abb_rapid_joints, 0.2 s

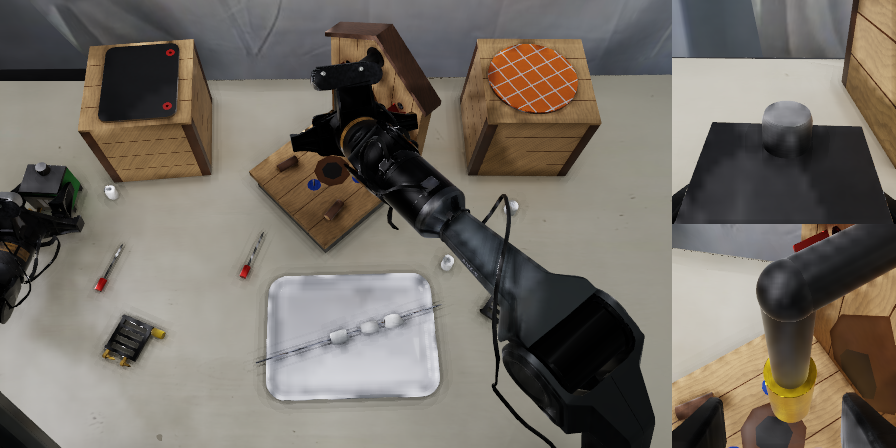R joints 37 118 -102 -25 38 40, 482 -2 215, 72 17 -67, 22 -98 -1, 47. L joints 39 132 -58 48 -59 -17, 470 490 52, 96 -6 -26, -6 -100 0, 64. Camera 4 6 852, 45 0 -89, 0 -100 -1
T_ROB_R: MoveAbsJ [36.9,118.0,-102.1,-25.1,38.2,39.7], vmax, fine, tool0;
T_ROB_R: g_MoveTo 46.8;
T_ROB_L: MoveAbsJ [38.6,131.7,-58.4,48.2,-59.1,-17.5], vmax, fine, tool0;
T_ROB_L: g_MoveTo 63.9;

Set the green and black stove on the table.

T_ROB_R: MoveAbsJ [36.7,118.0,-101.5,-25.1,38.4,39.9], vmax, fine, tool0;
T_ROB_R: g_MoveTo 47.8;
T_ROB_L: MoveAbsJ [38.4,132.6,-58.5,47.0,-59.2,-16.4], vmax, fine, tool0;
T_ROB_L: g_MoveTo 56.8;
